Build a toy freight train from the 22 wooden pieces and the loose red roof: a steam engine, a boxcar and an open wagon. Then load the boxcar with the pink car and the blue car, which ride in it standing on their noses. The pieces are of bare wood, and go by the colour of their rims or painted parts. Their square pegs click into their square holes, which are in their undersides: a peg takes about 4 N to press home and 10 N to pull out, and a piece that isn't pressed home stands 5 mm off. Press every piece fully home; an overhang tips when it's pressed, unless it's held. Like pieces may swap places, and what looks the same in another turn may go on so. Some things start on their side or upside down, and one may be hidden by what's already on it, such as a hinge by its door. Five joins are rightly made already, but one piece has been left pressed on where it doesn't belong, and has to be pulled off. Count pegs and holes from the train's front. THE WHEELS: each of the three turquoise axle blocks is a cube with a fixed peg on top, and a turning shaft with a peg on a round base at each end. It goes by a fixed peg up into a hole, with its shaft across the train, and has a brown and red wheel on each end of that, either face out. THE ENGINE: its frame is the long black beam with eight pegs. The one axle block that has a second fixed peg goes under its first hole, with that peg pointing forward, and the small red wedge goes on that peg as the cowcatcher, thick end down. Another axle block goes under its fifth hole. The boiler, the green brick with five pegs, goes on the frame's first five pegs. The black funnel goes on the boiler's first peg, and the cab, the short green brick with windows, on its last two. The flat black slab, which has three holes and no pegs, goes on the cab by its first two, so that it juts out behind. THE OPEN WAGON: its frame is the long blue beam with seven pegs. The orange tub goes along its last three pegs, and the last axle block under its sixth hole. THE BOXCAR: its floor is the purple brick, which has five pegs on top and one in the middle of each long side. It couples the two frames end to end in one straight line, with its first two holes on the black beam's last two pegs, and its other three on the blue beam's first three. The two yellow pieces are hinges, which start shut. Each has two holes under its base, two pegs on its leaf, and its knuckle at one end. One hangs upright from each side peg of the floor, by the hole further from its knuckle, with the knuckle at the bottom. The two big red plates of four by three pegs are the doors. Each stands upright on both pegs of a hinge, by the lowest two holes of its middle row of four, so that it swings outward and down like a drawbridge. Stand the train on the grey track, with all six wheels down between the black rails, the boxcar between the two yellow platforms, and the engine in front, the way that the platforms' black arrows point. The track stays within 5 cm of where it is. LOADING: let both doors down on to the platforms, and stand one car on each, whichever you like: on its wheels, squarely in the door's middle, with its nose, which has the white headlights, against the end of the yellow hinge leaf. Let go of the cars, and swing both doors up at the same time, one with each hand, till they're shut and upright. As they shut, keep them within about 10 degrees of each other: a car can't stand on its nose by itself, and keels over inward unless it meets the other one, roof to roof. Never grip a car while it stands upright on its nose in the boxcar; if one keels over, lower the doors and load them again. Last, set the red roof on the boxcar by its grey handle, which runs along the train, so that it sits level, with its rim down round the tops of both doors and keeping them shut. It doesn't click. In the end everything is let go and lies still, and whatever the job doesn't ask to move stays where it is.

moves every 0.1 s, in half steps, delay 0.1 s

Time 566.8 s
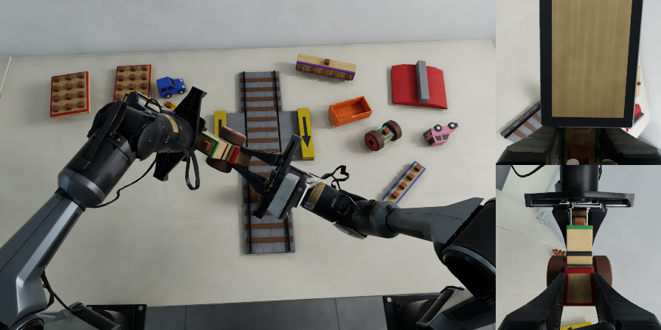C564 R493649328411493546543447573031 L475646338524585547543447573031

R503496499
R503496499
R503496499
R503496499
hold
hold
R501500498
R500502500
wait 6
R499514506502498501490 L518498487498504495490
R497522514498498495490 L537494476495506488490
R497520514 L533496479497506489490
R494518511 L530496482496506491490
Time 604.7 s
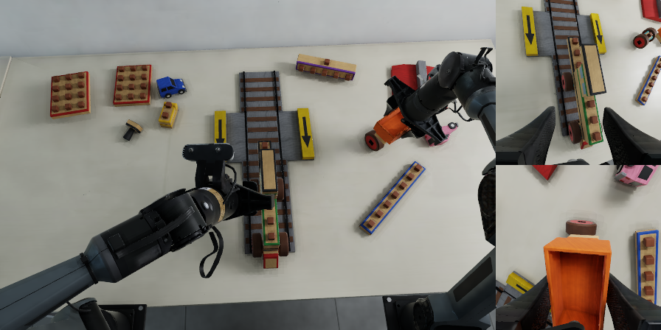C564 R583676359488598516560520423055 L494652314534578552594471482055

R536506426502480501490 L489470521531516489500
R533514427502480501490 L493472519532516490500
R530520428502480501490 L494472517532516490500
R530540450504488500490 L495470518535518489500
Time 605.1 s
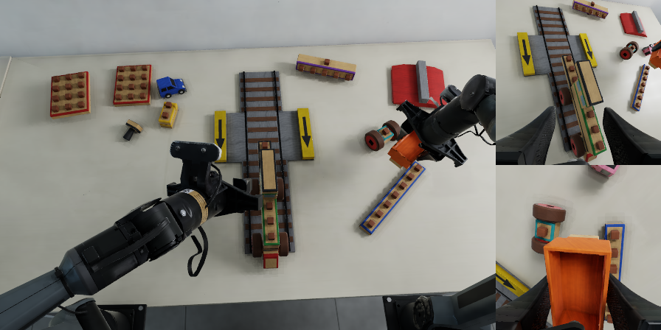C564 R589679344485598512570519431055 L492648317543566561590469469055

R529558470504494500490 L496468516537520490500
R523550490 L501474512531516491500
R521546498 L503474508535518493500
R521546499 L504472509538522492500
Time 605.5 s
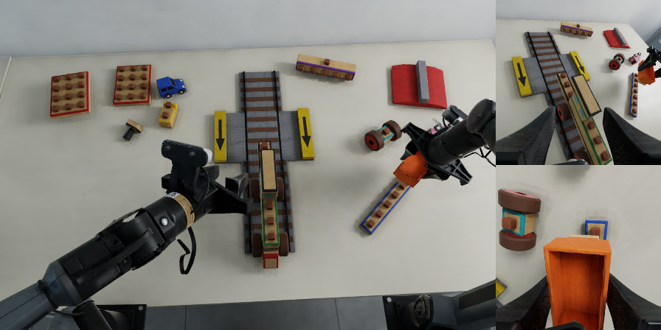C564 R592686341484598513572520433055 L491645319550555566586472458055

R516534499 L509474505539526493500
R509520500 L512474502543528495500
R506508501 L519478498541530494500
R506504501 L524480497543532495500
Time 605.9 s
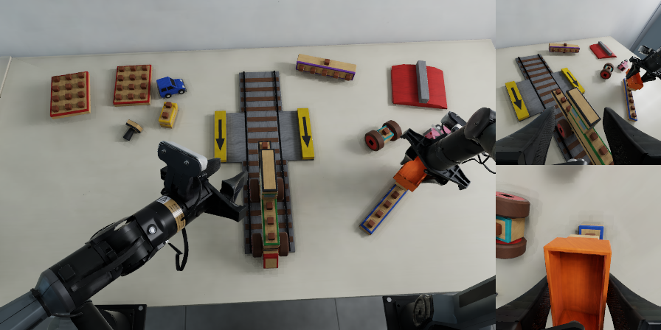C564 R593690340484598513572521433055 L492642320562538569578482440055

R504504500 L531486491542534497500
R504504500 L537492490538536500500
R504504500 L545508492533538501500
R504504500 L551520493530542502500
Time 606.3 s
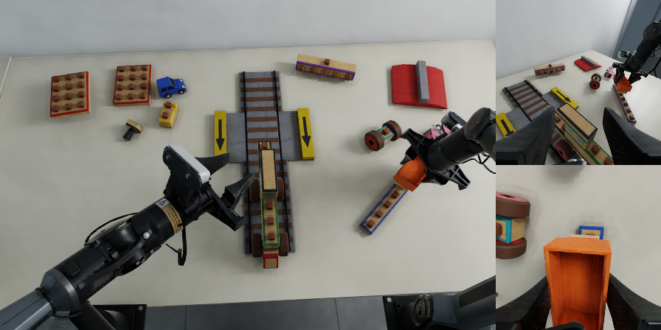C564 R593690340484598513572521433055 L498641319574525562565495424055

R506504501 L550532499520536501500
R504504500 L544532507511528501500
R504502500 L535530511504518500500
L528522512502514501500
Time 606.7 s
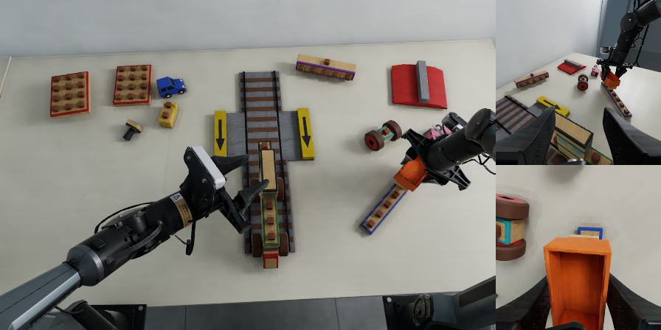C564 R593690341484598514571521433055 L503647320581524553555501416055

L523512507503510499500
L519508507501508498500
L514506507501506498500
L514506507
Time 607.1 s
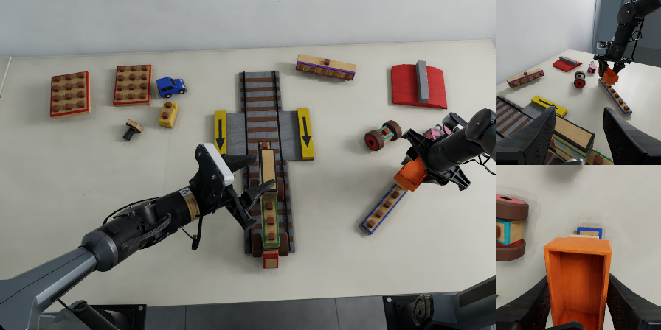C564 R593690340484598514571521433055 L506650322583525551552501415055

L512506508501506498500
L512508508
L512506508499504497500
L510502503
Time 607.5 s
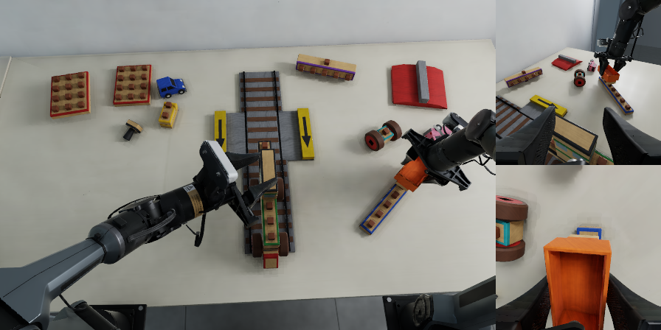C564 R594690340484598514571521433055 L507652324583526549551501414055

L506496501
L505496498
L505496498
L505496498
L505496498
L505496498
L505496498
L504496497
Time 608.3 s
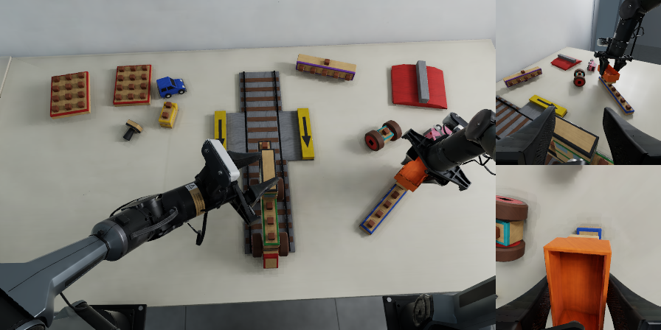C564 R594690340484598514571521433055 L508652324583526549550501414055

L503496499
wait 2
R502504501
R504508500
R504510500
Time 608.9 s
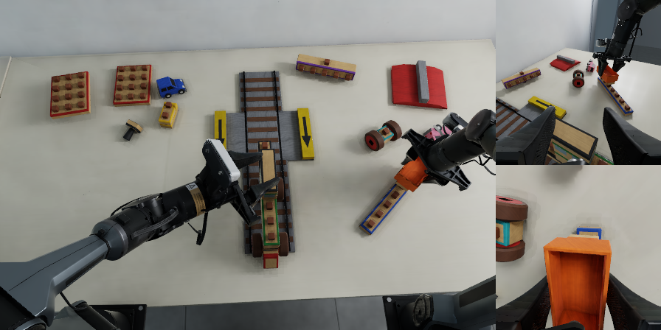C564 R594691341484598514571521433055 L508652324584525549550502413055

R504510500
R503506499
R503504499
R503504499
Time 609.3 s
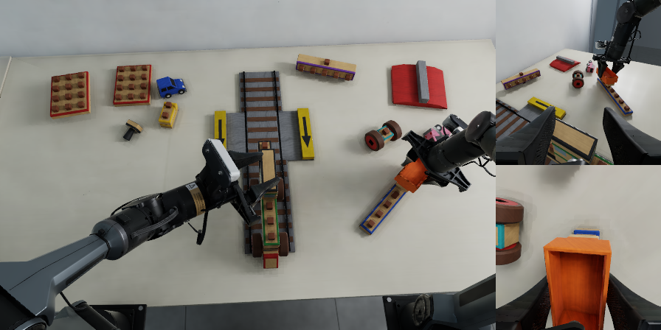C564 R594692340484598514571521433055 L508652324584525548550501413055

hold
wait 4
R500502500
R502504501
R502504501
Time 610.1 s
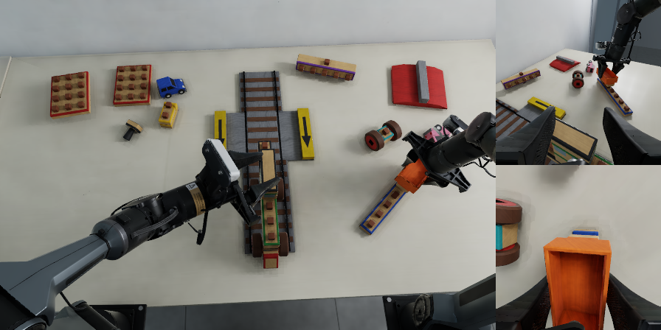C564 R595693340484598514571521433055 L508652324584525548550501413055

R502504501
R500504500
R501506498
R500508496
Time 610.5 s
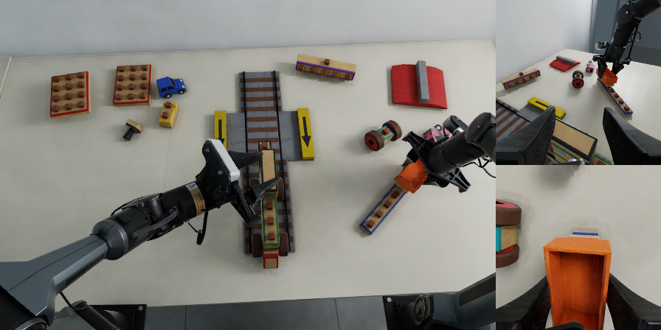C564 R595693341484598514571521433055 L508652324584525548550501413055

R500508496
R501508494
R501510494
R501510494
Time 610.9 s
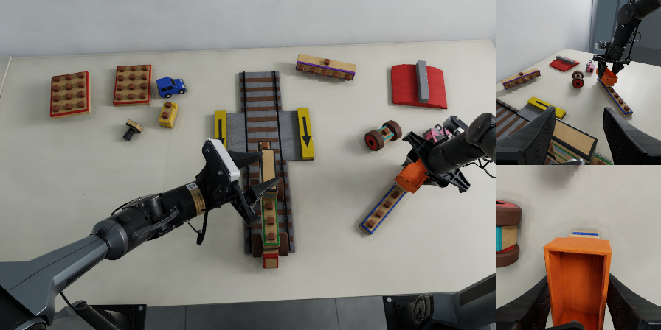C564 R595693341484598515571522433055 L508652324584525548550501413055

R501510494
R501510494
R503510495
R503510495
R501510494
R501510494
R501510494
R501510494
R501510494
R501510494
R503510495
R501510494
R502488496
R502466496
R490452502
R478438507
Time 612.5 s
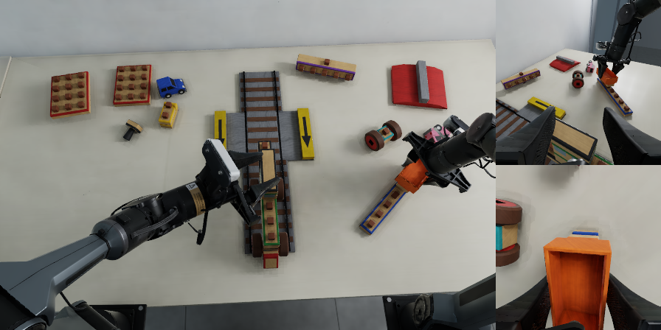C564 R594690341484598514570522432055 L508652324584525548550501413055

R483458507
R491482504
R500498500
R502504501
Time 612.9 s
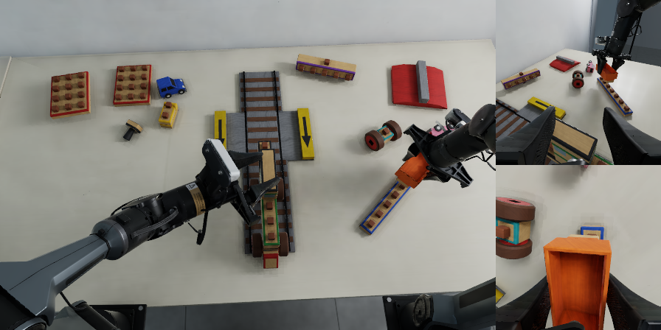C564 R593687341484598514570522432055 L508652324584525548550501413055

R501510498
R503514499
R503510499
R503504499
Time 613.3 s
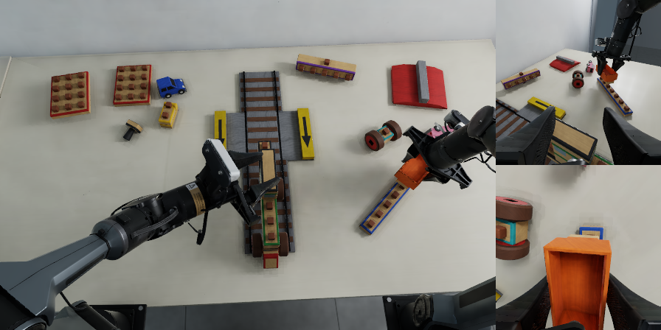C564 R593689341484598514570521432055 L508652324584525548550501413055

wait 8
R501506498
R501512498
R501516498
R501516498
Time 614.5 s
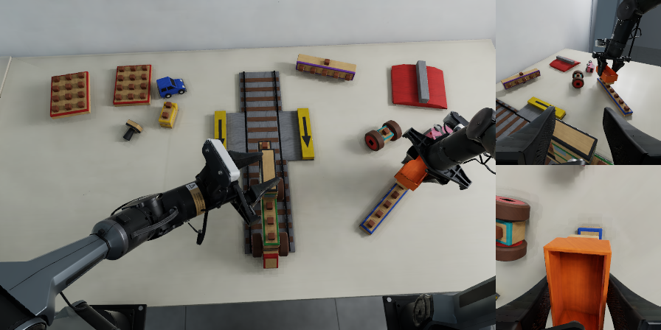C564 R594690341484598514571521433055 L508652324584525548550501413055

R503514499
R503510499
R503508499
R501506498
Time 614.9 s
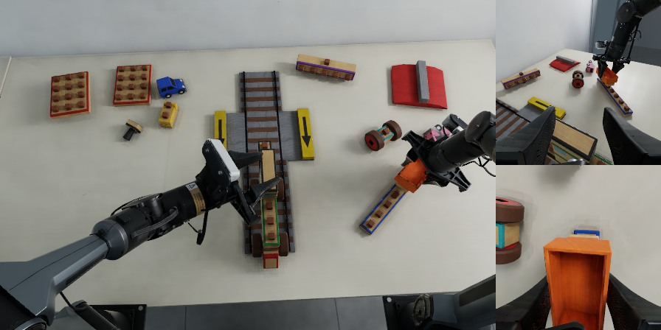C564 R594692340485598514571521433055 L508652324584525548550501413055

R500504500
R498504499
hold
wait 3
R495500502
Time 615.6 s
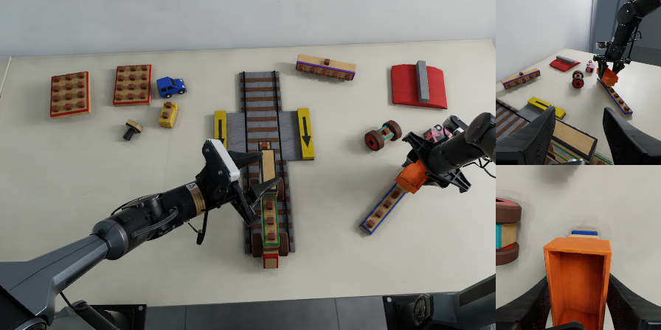C564 R595693340485598514571521433055 L508652324584525548550501413055

R491500504
R494500503
R494500503
R496500503
R498500504
R497498501
R496498503
R496498503
R496498503
R496498503
R496498503
R496498503
hold
hold
R497498501
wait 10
R502500501
R503502499
R503504499
R503506499
R503508499
R504510497
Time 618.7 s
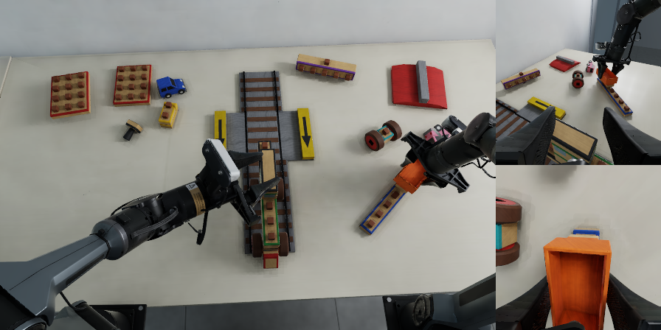C564 R594693340484598514571521432055 L508652324584525548550501413055

R503510495
R504512493
R502514492
R502512492496498500490
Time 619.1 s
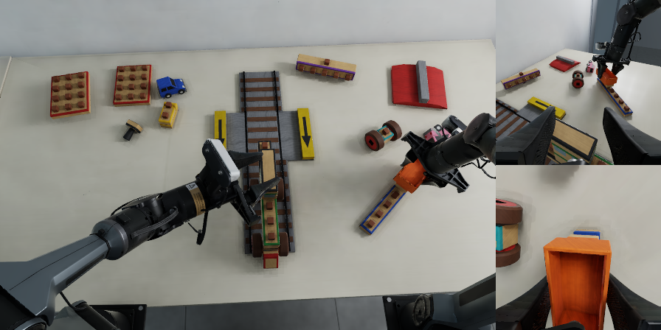C564 R594693341484598515570522432055 L508652324584525548550501413055

R502512492
R502512492
R502512492
R502512492
R504512493
R502510492
R501510494
R501510494
R501510494
R501510494
R501510494
R501510494
R501510494
R501510494
R501510494
R501506494
R503502495496496498490
R502500496
R502494496
R504494497
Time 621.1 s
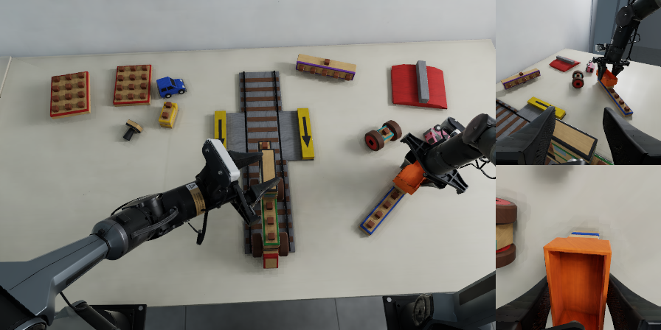C564 R594694340484598513571521433055 L508652324584525548550501413055

R504496497
R504496497
R504498497
R505498496
R502500496
hold
R502502496
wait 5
R497512487497498501490
R495524479493498501490
R492544460483498502490
R487564442475496505490
R486574432470496507490
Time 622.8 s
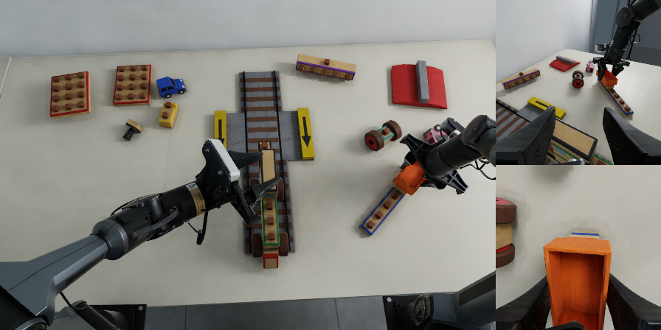C564 R594696340485598513571520433055 L508652324584525548550501413055

R487564435470496505490
R486554439475496505490
R486554439474496507490
R486556439474496507490
R492528467487498503490
R497502496500500500490
R499492502503500499490
R499488506504502500490
R499490502
R499488502
R499488502
R497490501
R497490501
R499488502
R499488502
R497490501
R497490501
R499488502
R499488502
R497490501
R499488502
R499488502
R497488501
R499490502
R499490502
R500494500504500502523
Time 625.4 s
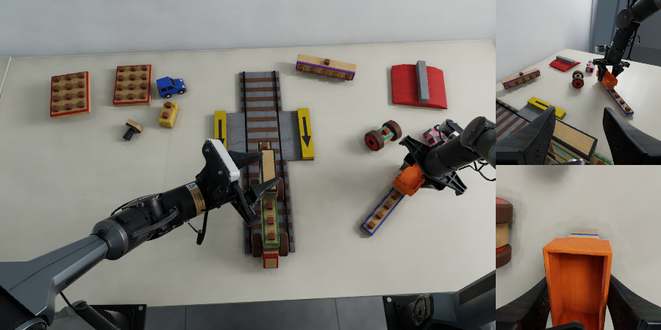C564 R594696340485598513571520433054 L508652324584525548550501413055

R501500498504498502523
R500498500504498502518
R503492508
R501488512505504503500
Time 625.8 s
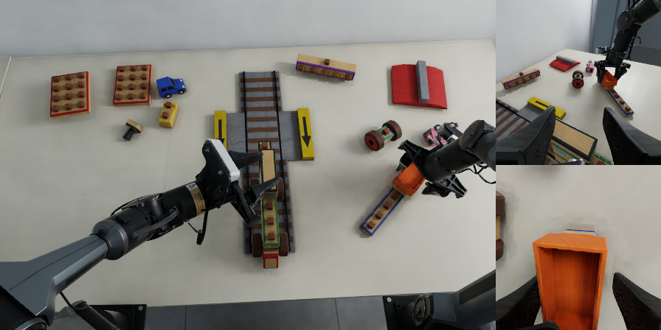C564 R594698338484598512574519435075 L508652324584525548550501413055

R501488512505506503500
R510444507506506501500
R517400502506504497500
R523390525511504483500
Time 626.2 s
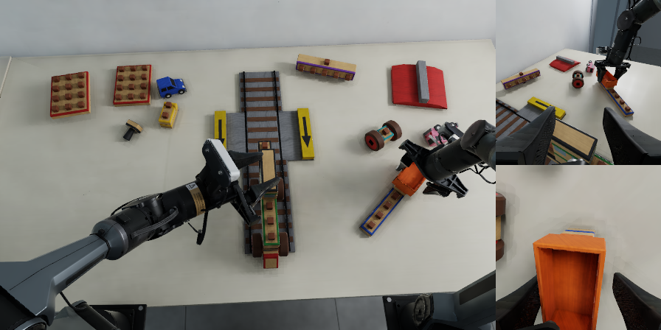C564 R596691338486598513574519436075 L508652324584525548550501413055

R525400551517502468500
R521420572520500461500
R515428584524500458500
R509442565521502473500
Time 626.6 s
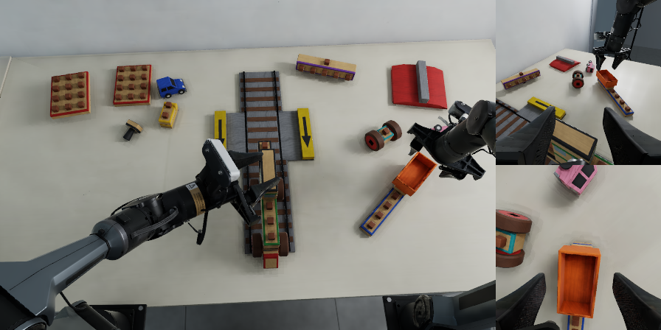C564 R599681347506598519579507439075 L508652324584525548550501413055

R504448570522502475500
R498448578524500474500
R497450575524502476500
R487448581527500478500
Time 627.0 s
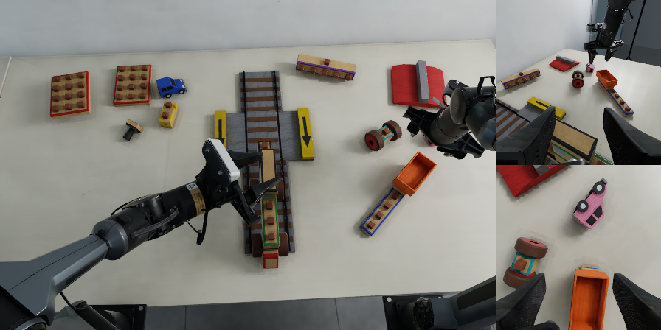C564 R600677356519595527581501441075 L508652324584525548550501413055

R481448585529500479500
R477448587530498482500
R468448587532498483500
R461450588531496484500
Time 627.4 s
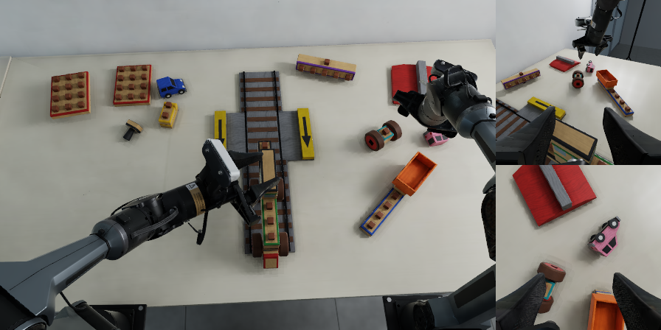C564 R597673369530587539583496444075 L508652324584525548550501413055

R456452590532496485500
R468458567525498490500
R463460562526498493500
R453462566526496493500
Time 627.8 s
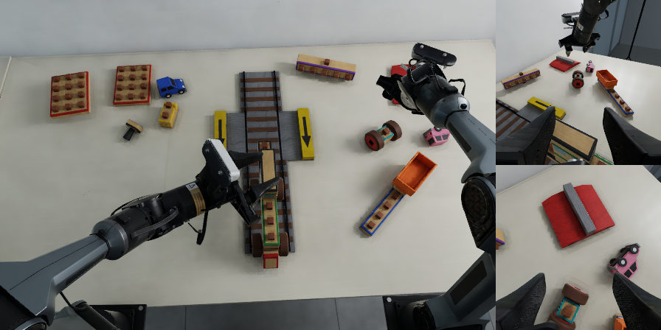C564 R591671380536580549585494447075 L508652324584525548550501413055

R443460576529494492500
R454462559524496497500
R451466556523496499500
R444468557526494498500
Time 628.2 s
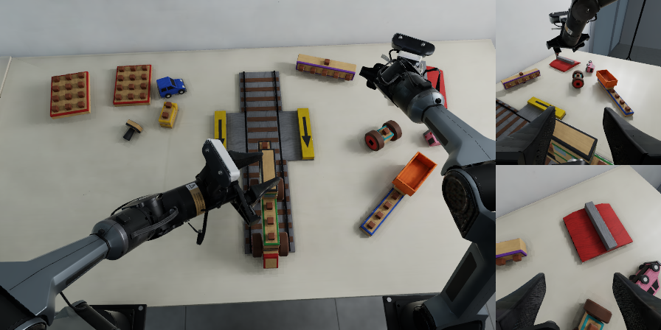C564 R584670388537574556587494451075 L508652324584525548550501413055

R433470564529492497500
R445468550522494500500
R442472547522494500500
R435474547522492500500
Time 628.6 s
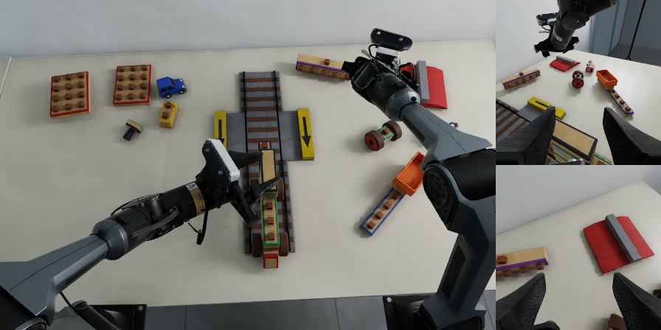C564 R575671395536567565590495456075 L508652324584525548550501413055

R428478553524490501500
R441476540521492504500
R438478538521492504500
R432482539521492504500
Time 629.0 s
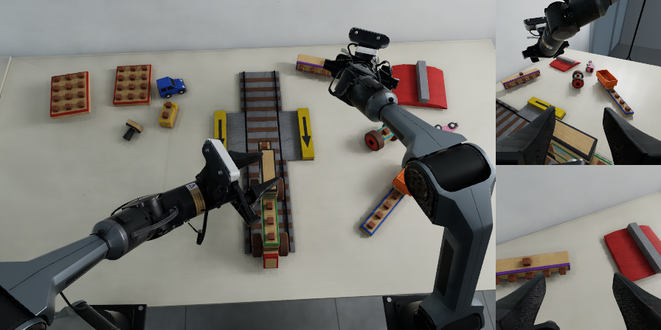C564 R564673402533561572592496462075 L508652324584525548550501413055

R422486543521490502500
R439482531518494505500
R436486528518492505500
R432490528518492505500
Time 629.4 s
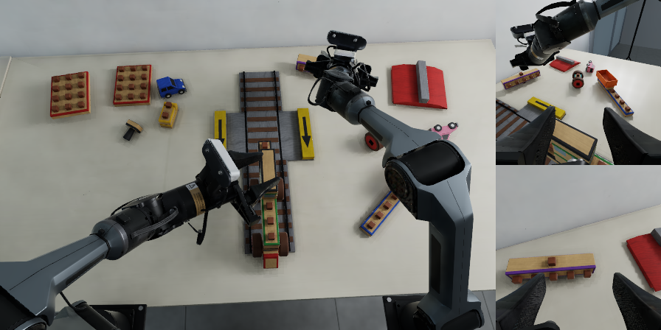C564 R554677406529556577595496468075 L508652324584525548550501413055

R425496531518490505500
R442490524515492506500
R451494522512494506500
R459494519512496506500
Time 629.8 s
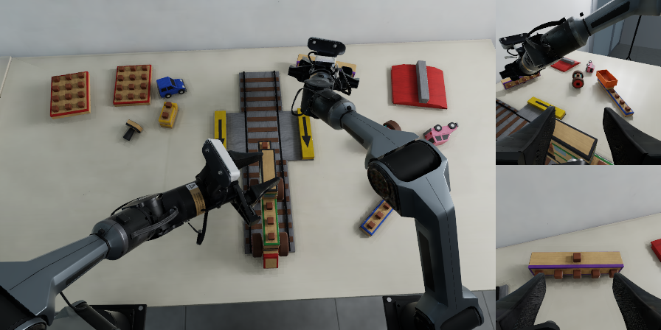C564 R545682409524554581597496474075 L508652324584525548550501413055

R465494520511498506500
R468494517511498506500
R474484516510500507500
R481480515510500507500
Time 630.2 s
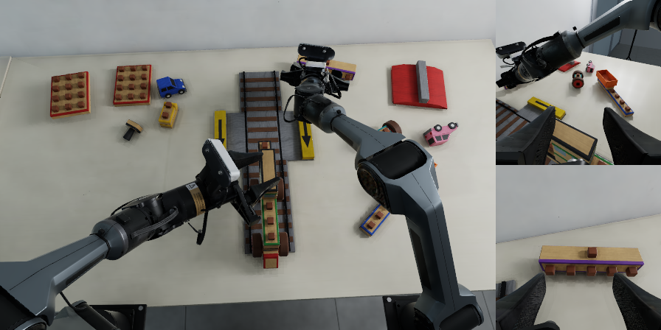C564 R542688411523553582597495476075 L508652324584525548550501413055

R490478515510502507500
R494478517510502507500
R495478518509504509500
R495478518509504509500
